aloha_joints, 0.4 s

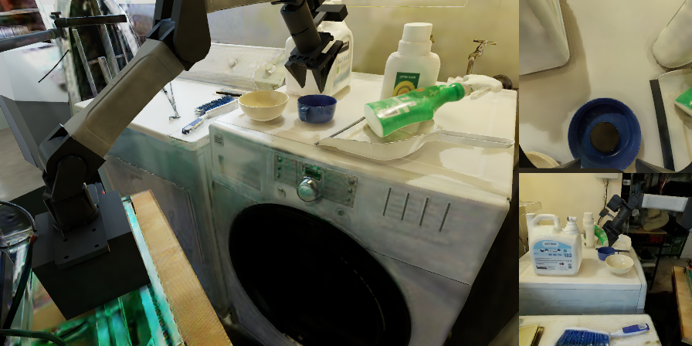R joints 10 148 151 -60 1 1, 574 101 97, 54 8 -84, 16 -99 1, 61. Camera 79 -493 329, 41 74 -54, 86 -51 -5
[0.178, 2.583, 2.633, -1.040, 0.015, 0.010, 0.83]

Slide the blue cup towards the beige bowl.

[0.182, 2.672, 2.648, -0.961, 0.018, 0.014, 0.82]
